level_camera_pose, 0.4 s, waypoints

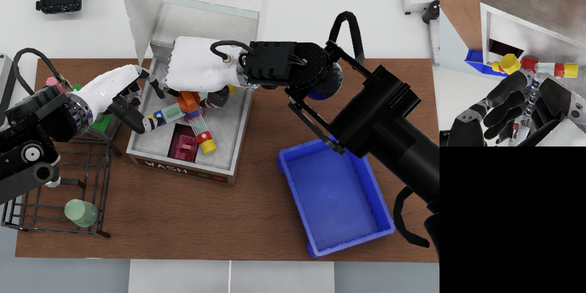R -72 775 291, -30 90 -31, -93 -21 29, 36, tips -56 110 187, -63 169 204, -63 120 151, -83 124 141, -103 129 132. L -118 765 273, 81 58 -11, -3 23 97, 39, tips 36 109 188, 38 183 198, 43 127 147, 64 131 139, 85 135 132. Camera 976, -3 96 26, 100 3 0
R482694323470590469407479529036t500500500i500500500m500500500r500500500l500500500 L471691318581558489497523597039t500500500i500500500m500500500r500500500l500500500

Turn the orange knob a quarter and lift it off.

R482694323471590469406479527031 L471693318581558487499523597045t500501500
